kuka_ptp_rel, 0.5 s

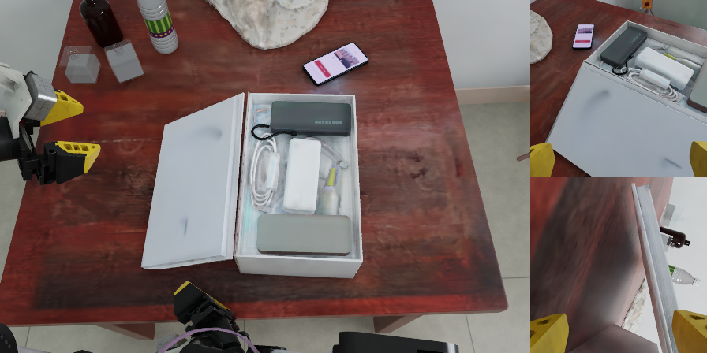R joints 85 119 57 29 47 -79, 164 148 60, 78 50 -37, 17 40 90, 59. L joints 19 91 102 -81 60 66, 339 274 344, 44 -77 -47, -86 -51 2, 77. Camera 13 -15 846, 45 5 -89, 2 -100 -4

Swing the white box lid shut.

R: PTP_REL {A1 -0.01, A2 0.19, A3 0.00, A4 0.42, A5 -0.37, A6 -0.53}
R: GRIP(58.3)
L: GRIP(76.1)
